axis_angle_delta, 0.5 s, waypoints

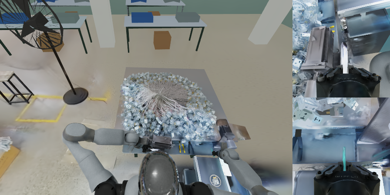R 384 -570 44, 43 -7 -90, -6 -100 5, 7. L 346 -11 168, 11 -51 -85, -97 12 -19, 14. Camera -129 46 1280, 69 0 -72, 2 -100 2

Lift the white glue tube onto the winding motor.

right position: 3.2 1.2 -1.5; rotation: 0.20 0.96 0.22 3.6; gripper: 0.0
left position: 2.7 -10.4 5.1; rotation: 0.46 -0.87 0.17 3.5; gripper: 0.0
